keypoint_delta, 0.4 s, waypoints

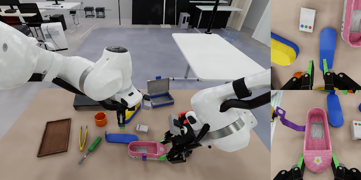R 111 576 334, -72 70 4, 4 -1 100, 59. L -54 523 431, 0 100 0, 9 0 -100, 24. Camera 599, 1 61 79, 100 -1 0

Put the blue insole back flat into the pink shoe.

R500500500502500540498500460 L462500489525501517475501484
